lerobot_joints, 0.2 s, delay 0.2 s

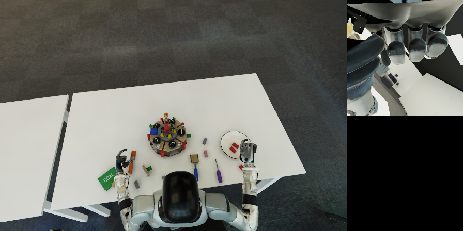R joints 23 -48 -22 -13 -90 3 -12, 291 -367 184, 65 -59 -48, -74 -33 -59, 50, tips -16 -65 138, -16 -129 135, 2 -82 86, 16 -84 82, 28 -86 76. L joints 17 19 20 -4 -14 2 -10, 297 258 116, 71 -69 15, 70 71 -5, 48, tips 13 67 138, 11 128 135, 17 82 84, 30 83 78, 44 87 71. Camera -136 10 1121, 56 0 -83, -2 -100 -2
{"right_j1.pos": 23.2, "right_j2.pos": -47.6, "right_j3.pos": -22.4, "right_j4.pos": -12.9, "right_j5.pos": -89.9, "right_j6.pos": 3.4, "right_j7.pos": -12.5, "right_grip.pos": 65, "right_thumb_x.pos": -15.5, "right_thumb_y.pos": -65.4, "right_thumb_z.pos": 138.1, "right_index_x.pos": -16.4, "right_index_y.pos": -129.4, "right_index_z.pos": 135.3, "right_middle_x.pos": 1.6, "right_middle_y.pos": -82.4, "right_middle_z.pos": 85.8, "right_ring_x.pos": 15.6, "right_ring_y.pos": -84.0, "right_ring_z.pos": 81.7, "right_little_x.pos": 28.3, "right_little_y.pos": -86.4, "right_little_z.pos": 75.8, "left_j1.pos": 16.9, "left_j2.pos": 18.7, "left_j3.pos": 19.8, "left_j4.pos": -4.5, "left_j5.pos": -14.2, "left_j6.pos": 2.0, "left_j7.pos": -10.5, "left_grip.pos": 62, "left_thumb_x.pos": 13.1, "left_thumb_y.pos": 66.9, "left_thumb_z.pos": 138.1, "left_index_x.pos": 10.5, "left_index_y.pos": 128.4, "left_index_z.pos": 135.4, "left_middle_x.pos": 17.0, "left_middle_y.pos": 81.7, "left_middle_z.pos": 84.4, "left_ring_x.pos": 30.2, "left_ring_y.pos": 83.3, "left_ring_z.pos": 78.2, "left_little_x.pos": 43.8, "left_little_y.pos": 86.8, "left_little_z.pos": 71.1}

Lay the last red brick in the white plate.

{"right_j1.pos": 26.2, "right_j2.pos": -50.2, "right_j3.pos": -19.1, "right_j4.pos": -9.9, "right_j5.pos": -91.0, "right_j6.pos": -1.2, "right_j7.pos": -12.3, "right_grip.pos": 70, "right_thumb_x.pos": -15.4, "right_thumb_y.pos": -65.7, "right_thumb_z.pos": 138.1, "right_index_x.pos": -16.3, "right_index_y.pos": -129.1, "right_index_z.pos": 135.3, "right_middle_x.pos": 1.6, "right_middle_y.pos": -82.4, "right_middle_z.pos": 85.9, "right_ring_x.pos": 15.6, "right_ring_y.pos": -84.0, "right_ring_z.pos": 81.6, "right_little_x.pos": 28.3, "right_little_y.pos": -86.4, "right_little_z.pos": 75.8, "left_j1.pos": 16.9, "left_j2.pos": 18.7, "left_j3.pos": 19.8, "left_j4.pos": -4.5, "left_j5.pos": -14.2, "left_j6.pos": 2.0, "left_j7.pos": -10.5, "left_grip.pos": 62, "left_thumb_x.pos": 13.1, "left_thumb_y.pos": 66.7, "left_thumb_z.pos": 138.2, "left_index_x.pos": 10.5, "left_index_y.pos": 128.5, "left_index_z.pos": 135.4, "left_middle_x.pos": 17.0, "left_middle_y.pos": 81.7, "left_middle_z.pos": 84.4, "left_ring_x.pos": 30.1, "left_ring_y.pos": 83.3, "left_ring_z.pos": 78.2, "left_little_x.pos": 43.8, "left_little_y.pos": 86.8, "left_little_z.pos": 71.1}
